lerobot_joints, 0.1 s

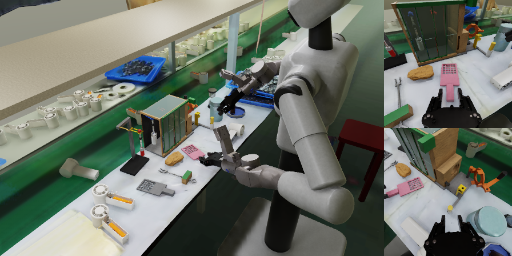R joints 31 56 -59 -129 73 44 -32, 380 -70 100, 53 45 -72, 64 -77 0, 29. L joints 52 37 10 -125 -17 0 8, 303 186 38, 86 -34 -39, -37 -93 0, 37. Camera -187 1022 825, 46 -69 -56, -84 -55 -1
{"right_j1.pos": 31.3, "right_j2.pos": 55.8, "right_j3.pos": -59.4, "right_j4.pos": -128.6, "right_j5.pos": 73.4, "right_j6.pos": 43.9, "right_j7.pos": -31.9, "right_grip.pos": 42, "left_j1.pos": 51.8, "left_j2.pos": 37.2, "left_j3.pos": 9.6, "left_j4.pos": -125.2, "left_j5.pos": -17.1, "left_j6.pos": -0.4, "left_j7.pos": 8.1, "left_grip.pos": 52}

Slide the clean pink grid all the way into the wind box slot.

{"right_j1.pos": 31.3, "right_j2.pos": 55.8, "right_j3.pos": -59.4, "right_j4.pos": -128.6, "right_j5.pos": 73.4, "right_j6.pos": 43.9, "right_j7.pos": -31.9, "right_grip.pos": 43, "left_j1.pos": 48.3, "left_j2.pos": 35.7, "left_j3.pos": 11.9, "left_j4.pos": -121.1, "left_j5.pos": -16.3, "left_j6.pos": -1.6, "left_j7.pos": 7.5, "left_grip.pos": 53}
